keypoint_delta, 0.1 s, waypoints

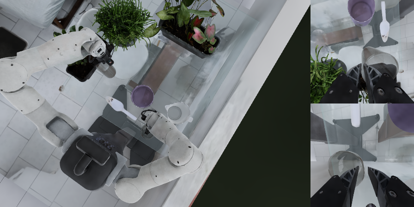R -23 1144 -77, -11 98 -15, 57 19 80, 23. L -273 924 311, -1 100 0, -71 -1 -70, 4. Camera 1191, 0 100 7, 100 0 0

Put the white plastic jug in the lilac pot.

R500480499497499498503501506 L500500500502501503496501497
